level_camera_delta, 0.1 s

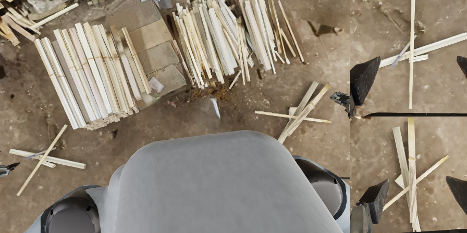R 658 918 195, 23 94 26, 74 0 -67, 73. L -644 916 -18, 15 95 27, 87 0 -49, 90. Camera 1206, 0 99 15, 100 0 0

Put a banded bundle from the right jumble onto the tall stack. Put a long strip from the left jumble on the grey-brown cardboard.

R505559510500502500473 L487549482489500507466
